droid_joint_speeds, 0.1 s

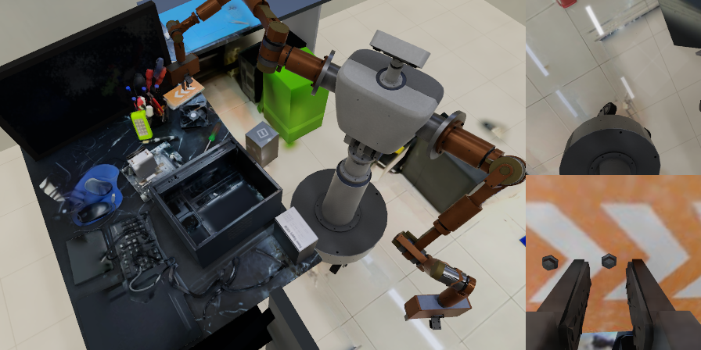R joints 22 -45 -40 -90 87 64 -109, 165 -880 25, 4 -5 -100, 99 -15 5, 15. L joints 42 102 -106 -116 19 146 -33, 481 463 89, 13 1 -99, 65 -76 7, 84. Base. Camera 937 179 1285, -41 -31 -86, -61 80 0

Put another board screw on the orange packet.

[-0.08, -0.02, 0.17, -0.05, 0.05, 0.02, -0.01, 0.76, 0.00, 0.00, 0.00, 0.00, 0.00, 0.00, 0.00, 0.00, 0.000, 0.000, 0.00]
